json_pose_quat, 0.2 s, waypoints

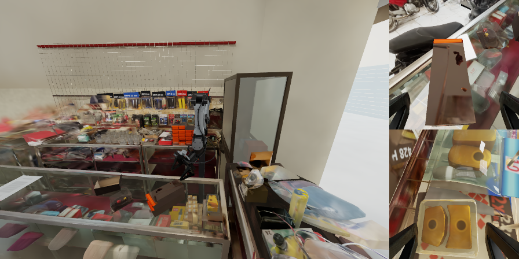R 95 -565 234, 72 -67 -16, 18 -3 98, 76. L 108 513 217, 64 55 -53, 67 -74 4, 97. Camera -60 1127 671, 11 -94 -31, -99 -11 -1
{"right": {"position": [0.095, -0.565, 0.234], "rotation": [0.608, 0.681, 0.338, 0.228], "gripper": 0.076}, "left": {"position": [0.108, 0.513, 0.217], "rotation": [0.156, -0.814, -0.324, -0.457], "gripper": 0.097}}

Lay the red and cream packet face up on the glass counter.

{"right": {"position": [0.094, -0.562, 0.230], "rotation": [0.606, 0.686, 0.338, 0.217], "gripper": 0.090}, "left": {"rotation": [0.157, -0.814, -0.324, -0.457], "gripper": 0.098}}
